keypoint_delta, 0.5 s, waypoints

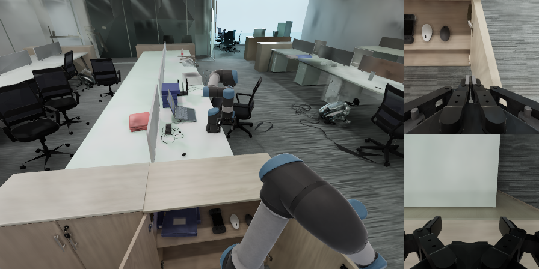R 175 750 1272, 0 100 0, 99 0 13, 85. L 556 892 613, -6 90 43, 99 0 14, 1. Camera 1342, 0 53 85, 100 0 0

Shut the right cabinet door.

R500500500496500499504500501 L616525468495496506504496508
